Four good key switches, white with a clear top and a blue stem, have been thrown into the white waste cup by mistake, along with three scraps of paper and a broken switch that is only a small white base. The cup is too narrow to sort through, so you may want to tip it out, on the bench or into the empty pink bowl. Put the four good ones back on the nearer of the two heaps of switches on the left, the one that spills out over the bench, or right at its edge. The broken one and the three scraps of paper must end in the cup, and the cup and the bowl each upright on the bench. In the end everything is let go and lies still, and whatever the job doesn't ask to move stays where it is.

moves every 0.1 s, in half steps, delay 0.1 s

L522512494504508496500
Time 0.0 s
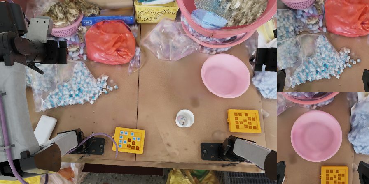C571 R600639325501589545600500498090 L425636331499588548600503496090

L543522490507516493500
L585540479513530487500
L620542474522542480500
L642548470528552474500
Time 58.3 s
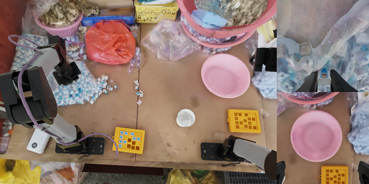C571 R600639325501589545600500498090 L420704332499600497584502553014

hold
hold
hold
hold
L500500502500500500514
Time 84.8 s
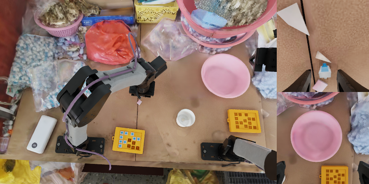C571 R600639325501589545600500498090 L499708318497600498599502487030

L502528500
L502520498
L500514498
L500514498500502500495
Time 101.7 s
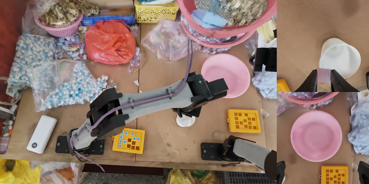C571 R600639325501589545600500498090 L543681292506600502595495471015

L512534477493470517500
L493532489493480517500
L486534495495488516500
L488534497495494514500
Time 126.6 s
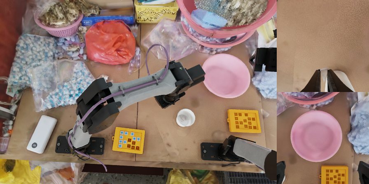C571 R600639325501589545600500498090 L529688300500600498588501547007

L588488426500544504500
L560492445499534506500
L539492461499526506500
L510492481499516506500
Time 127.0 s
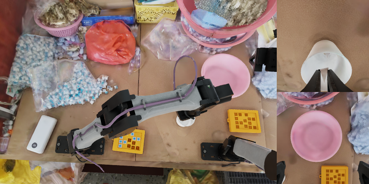C571 R600639325501589545600500498090 L543688289500600498596501529007

L499490492500510504500
L494488499500506502500
L498488500
L498488502
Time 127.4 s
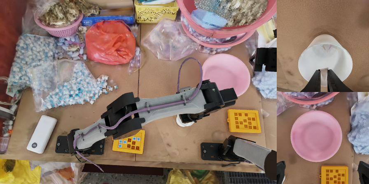C571 R600639325501589545600500498090 L543688288498600497596503526007

L500488500
L500488500
L500488500
L500488502
L500488502
L500488502
L500488502
L500488500
L500488500
L500492500
L500492502
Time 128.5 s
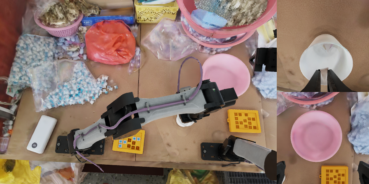C571 R600639325501589545600500498090 L543687288497600497597503525007

L500492502
L500516502
L502538502
L502564502
L506572503
L512566505501502494500
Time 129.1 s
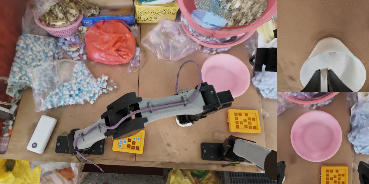C571 R600639325501589545600500498090 L541696288494600496597507525007

L517558507503502492500
L517538507503502492500
L512526505
L510514505502500496514
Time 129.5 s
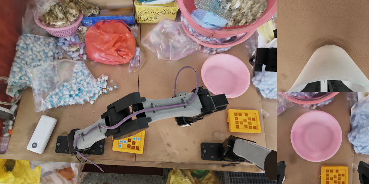C571 R600639325501589545600500498090 L542702288497600497597504525007

L506510503502500498509
L502510502
L500512502
L500512502
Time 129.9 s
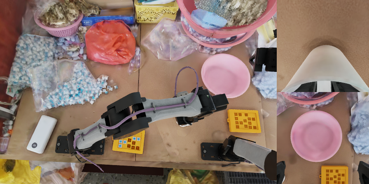C571 R600639325501589545600500498090 L543702288498600497597503525015

L500512502
L500482502
L500454502
L500402502
L500360502
L470362507
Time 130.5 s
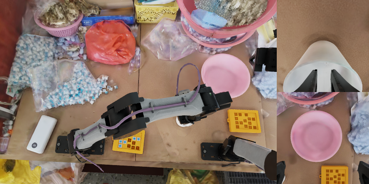C571 R600639325501589545600500498090 L546690289502600499597499525015

L431390510499500510500
L379442518497506516506
L358452534501512510506
L343448547506526499515
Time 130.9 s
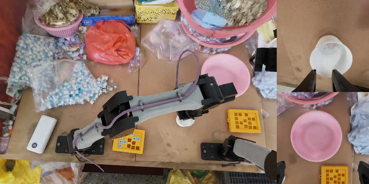C571 R600639325501589545600500498090 L532681291492600496597508523021

L354444557511536487513
L357450560515546485519
L357458560517550485513
L357464562517554487518
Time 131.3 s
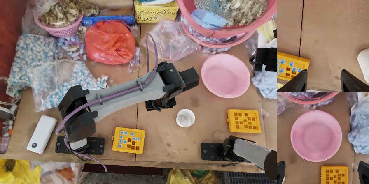C571 R600639325501589545600500498090 L505675299494600500599506508045

L355466563517556489512
L355466563517558491518
L352468559517560492513
L352470555517562492519
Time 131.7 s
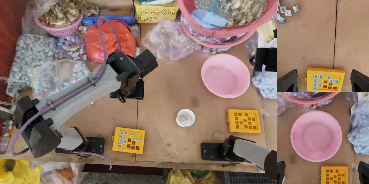C571 R600639325501589545600500498090 L479671308498600505599502489068

L352472553518564494512
L373476545516560495514
L399478537514558495508
L440484523510550495506
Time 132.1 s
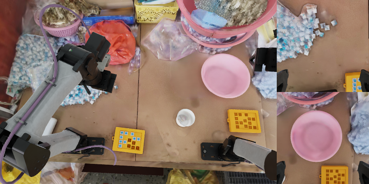C571 R600639325501589545600500498090 L454667317500599511596504471087

L465488515509542493500
L493488507507530493500
L504488504507520491500
L508488501507512491500
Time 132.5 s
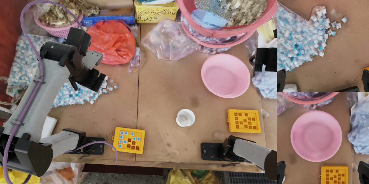C571 R600639325501589545600500498090 L449667318501599511590504457089

L508488501507506491500
L508488501507504493500
L508488501507502493500
L508488501507502493500
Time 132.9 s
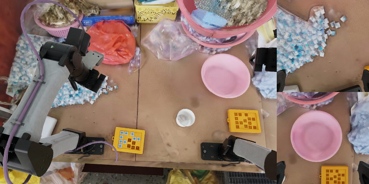C571 R600639325501589545600500498090 L449667318502599511589504454089

L508488501507502493500
L508488501507502493500
L508488501507502493500
L508488501507500493500
L506490503507500493500
L506494503505500494500
L504496504
L504498502
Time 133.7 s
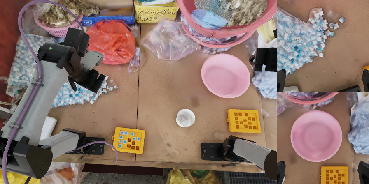C571 R600639325501589545600500498090 L449666318503599513589503454089

hold
hold
hold
hold
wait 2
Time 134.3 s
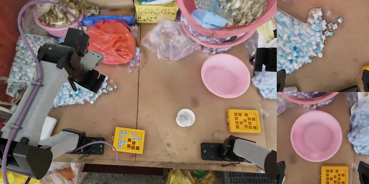C571 R600639325501589545600500498090 L450666318504599513589502454089

hold
hold
hold
hold
